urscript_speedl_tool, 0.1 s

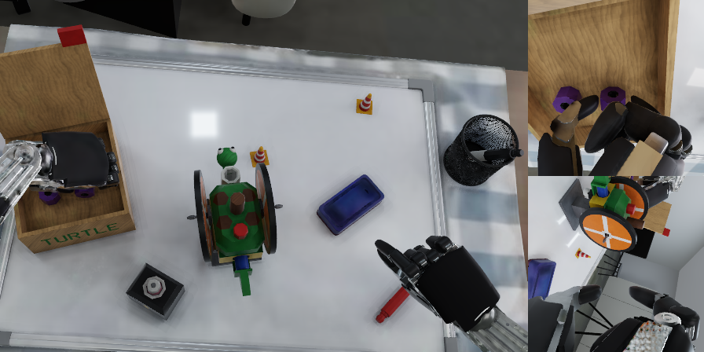R 204 700 202, -72 26 64, -36 -93 -2, 29, tips 16 20 147, -1 70 141, -6 41 89, -15 37 86, -37 37 81. L -192 807 312, 3 97 -26, 99 0 10, 35, tips 43 17 136, 57 73 125, 45 47 85, 53 47 79, 68 35 63. Camera 881, 7 92 39, 100 -8 0

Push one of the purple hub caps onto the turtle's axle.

speedl(in_tool([0.000, 0.000, 0.000, 0.00, 0.00, 0.00]), a=5) # right
rq_move(172) # right
set_thumb([0.000, 0.000, 0.000]) # right
set_index([0.000, 0.000, 0.000]) # right
set_middle([0.000, 0.000, 0.000]) # right
set_ring([0.000, 0.000, 0.000]) # right
set_little([0.000, 0.000, 0.000]) # right
speedl(in_tool([0.000, 0.000, 0.000, 0.00, 0.00, 0.00]), a=5) # left
rq_move(255) # left
set_thumb([0.000, 0.000, 0.000]) # left
set_index([0.000, 0.000, 0.000]) # left
set_middle([0.000, 0.000, 0.000]) # left
set_ring([0.000, 0.000, 0.000]) # left
set_little([0.000, 0.000, 0.000]) # left
